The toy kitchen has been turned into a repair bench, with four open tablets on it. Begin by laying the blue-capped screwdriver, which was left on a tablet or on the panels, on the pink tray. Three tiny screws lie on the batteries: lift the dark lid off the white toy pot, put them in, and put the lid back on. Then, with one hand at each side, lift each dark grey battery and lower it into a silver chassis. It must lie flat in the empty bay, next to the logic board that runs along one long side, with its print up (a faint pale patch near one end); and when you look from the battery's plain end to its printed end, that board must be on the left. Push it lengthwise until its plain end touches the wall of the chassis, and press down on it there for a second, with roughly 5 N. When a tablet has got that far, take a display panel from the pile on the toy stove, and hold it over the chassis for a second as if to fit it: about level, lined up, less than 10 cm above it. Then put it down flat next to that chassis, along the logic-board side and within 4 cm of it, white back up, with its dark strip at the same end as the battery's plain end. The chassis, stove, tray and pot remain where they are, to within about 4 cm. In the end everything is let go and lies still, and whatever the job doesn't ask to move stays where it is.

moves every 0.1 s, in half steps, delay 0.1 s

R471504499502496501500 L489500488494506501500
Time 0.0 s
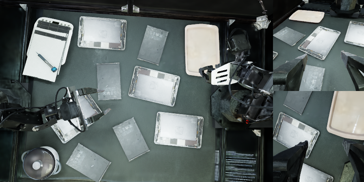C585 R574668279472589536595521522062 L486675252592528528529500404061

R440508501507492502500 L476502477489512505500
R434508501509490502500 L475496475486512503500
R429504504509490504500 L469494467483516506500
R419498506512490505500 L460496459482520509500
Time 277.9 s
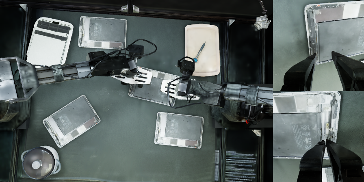C585 R553710260498600501597502476000 L513705269527596487593471479021

R505512505499500496500 L499508502508500498489
R504510501499500496500 L499508502510500498489
R504508499 L498512499508502498491
L499516494506502499500
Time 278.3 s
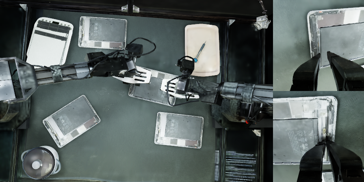C585 R553711260499600500597501476000 L513706270528596492593471478007

L499518494
L499516494
L498512492
L498512492
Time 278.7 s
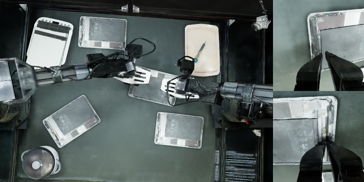C585 R553711260499600500597501476000 L513707271529595493593470478004

L496512491
L496512491
L496512491
L498510492
L497510497
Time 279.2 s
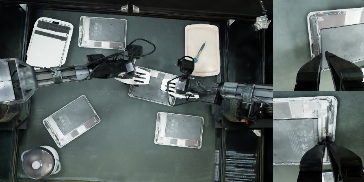C585 R553711260499600500597501476000 L513708270529595493593470477004

L498508499
L498508499
L500506498
L500504500
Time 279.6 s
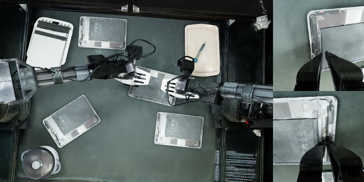C585 R553711260499600500597501476000 L513708270529596493593470477004

hold
hold
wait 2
R498502500500498498514
R494502501500498498509
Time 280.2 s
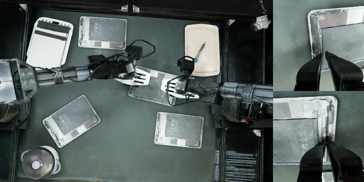C585 R553711260500600500597500476002 L513709270528596493593471477004

R492502502500498500514
R488502503500500502508
R485500504500500502513
R486500503500500500510
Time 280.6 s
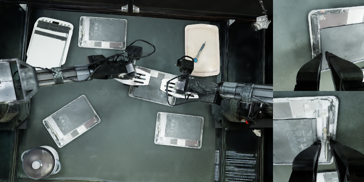C585 R553711261500600500597500476017 L513709270528596493593471477004

R490500502500500500512
R494502501500500500508
R494500501500498502505
R494500501
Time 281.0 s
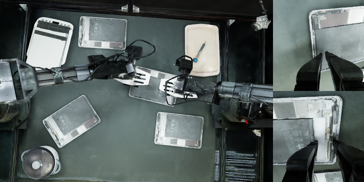C585 R552711261500600500597500476025 L513709270528596493593471477004

R496500501
R496500501 L500506500
R496500501 L498512499500500502500
R494500501500500502492 L491518498
R494500501500500502492 L487522497500500506500
R494486501500500502495 L485522500500500506500
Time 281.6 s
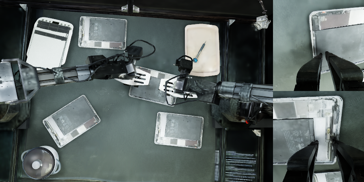C585 R552711261500600500597500476019 L513710270528596493593471477004

R496474501 L481524499498500509500
R496460499503500503500 L483520498500502506500
R494456500506500509500 L485520498500502506500
R491458498507498511500 L483520498500500506500
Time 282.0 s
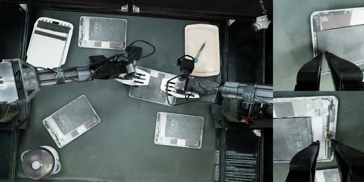C585 R553707261500600501597501475019 L513711270528596493593472477003

R493470498506498509500 L485520498500500506500
R500478494506498509500 L483520498500500506500
R504482491508498508500 L484520500500500506500
R504482491509498510500 L485518500500500506500
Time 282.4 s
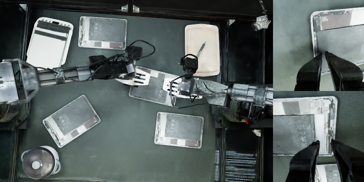C585 R553703261495600506597506475019 L513711270527596493593472477003

R502484491508496508500 L485520500500500506500
R502484491508496508500 L485518500500500506500
R504486491509496510500 L485518500500500506500
R502488493506498507500 L485518500500500506500
